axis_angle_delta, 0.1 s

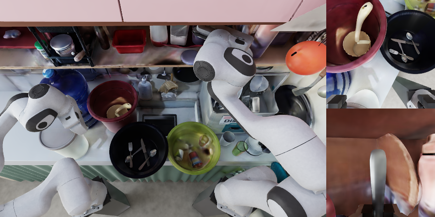R 490 -254 776, 89 -44 -12, -45 -89 -7, 10. L 288 377 406, 10 -18 -98, -86 -50 0, 78. Camera -135 -12 1233, 51 0 -86, 0 -100 0

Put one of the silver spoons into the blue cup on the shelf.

right position: 0.2 0.0 -3.2; rotation: 0.98 -0.19 0.00 2.6; gripper: 0.5
left position: 0.0 0.0 0.0; gripper: 7.8
